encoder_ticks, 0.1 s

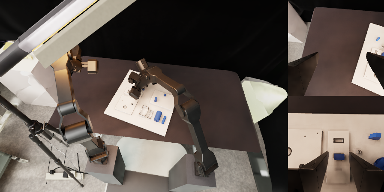R joints 38 136 115 -42 -18 -32, 410 141 63, 15 51 -85, 96 -26 1, 34. L joints 26 84 93 -65 11 16, 335 378 284, 58 7 -81, 12 -99 0, 79. Camera -165 42 848, 56 3 -83, 11 -99 3
2484,3597,3354,1574,1841,1682,34,2347,3003,3112,1306,2173,2229,79

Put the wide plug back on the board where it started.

2483,3610,3340,1595,1840,1682,33,2347,3003,3112,1306,2173,2229,80
